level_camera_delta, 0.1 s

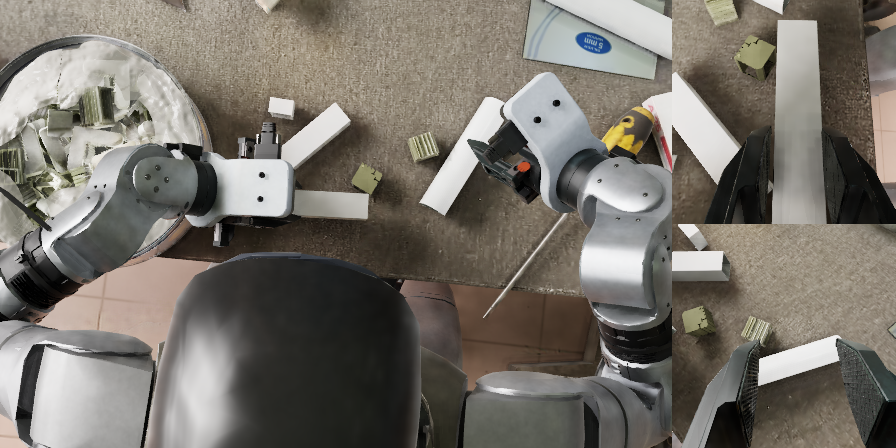R 146 705 138, -48 71 51, 75 4 66, 42. L -39 761 77, 70 72 -3, -5 1 -100, 25. Camera 816, 0 100 7, 100 0 0

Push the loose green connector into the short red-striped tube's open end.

R494503497500498500499 L505491519497505498475
